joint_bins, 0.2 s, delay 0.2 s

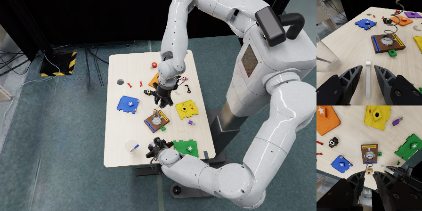R joints 9 -57 -32 -112 -39 -28 46, 389 -47 184, 22 12 -97, -48 88 0, 25. L joints 23 -44 28 -79 -59 -4 -16, 423 100 36, 28 -65 -71, -92 -39 0, 31. Camera 428 470 1071, -4 -50 -86, -100 9 0

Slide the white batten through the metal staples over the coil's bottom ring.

128 128 128 128 128 128 128 79 130 124 127 132 127 127 128 103
